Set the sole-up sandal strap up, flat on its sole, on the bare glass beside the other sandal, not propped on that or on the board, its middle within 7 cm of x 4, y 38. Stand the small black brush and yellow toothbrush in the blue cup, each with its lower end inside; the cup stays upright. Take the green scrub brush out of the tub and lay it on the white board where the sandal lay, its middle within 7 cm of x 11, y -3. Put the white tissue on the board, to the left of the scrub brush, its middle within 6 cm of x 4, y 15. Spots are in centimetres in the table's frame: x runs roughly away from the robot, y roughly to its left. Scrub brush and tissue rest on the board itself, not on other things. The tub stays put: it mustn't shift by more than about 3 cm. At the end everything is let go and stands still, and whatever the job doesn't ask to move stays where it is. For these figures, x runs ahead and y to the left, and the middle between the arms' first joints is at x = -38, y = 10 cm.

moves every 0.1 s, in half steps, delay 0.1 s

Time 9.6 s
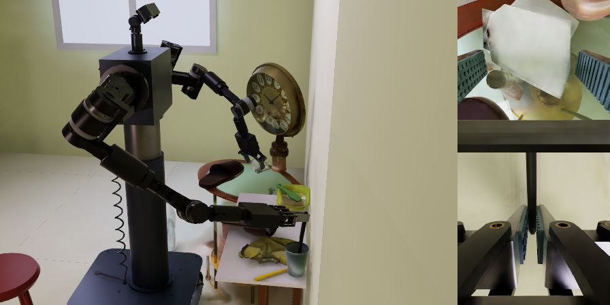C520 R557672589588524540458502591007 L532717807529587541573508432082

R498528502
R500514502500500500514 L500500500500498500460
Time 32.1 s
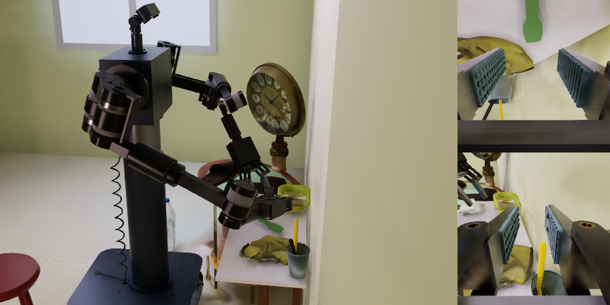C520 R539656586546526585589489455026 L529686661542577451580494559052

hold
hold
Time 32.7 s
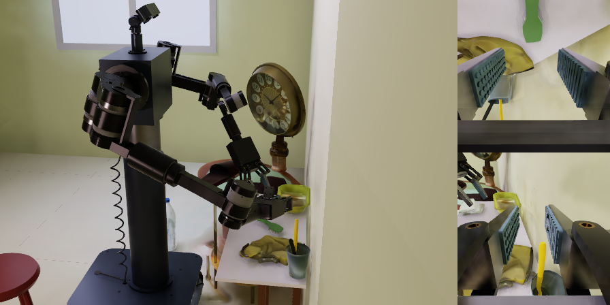C520 R539656586546526585589489455026 L529686661542577451580494559052

hold
hold
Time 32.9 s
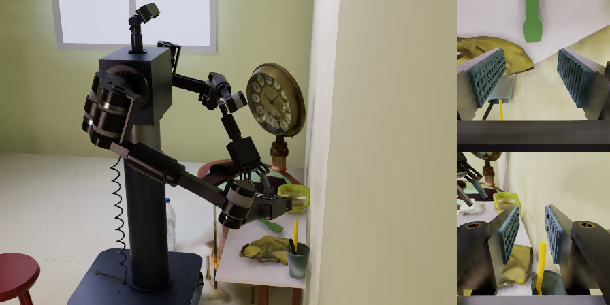C520 R539656586546526585589489455026 L529686661542577451580494559052

hold
hold
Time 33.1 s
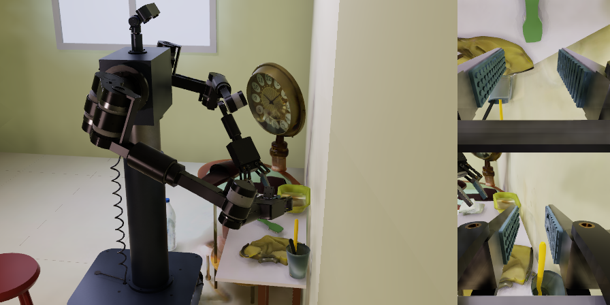C520 R539656586546526585589489455026 L529686661542577451580494559052

done
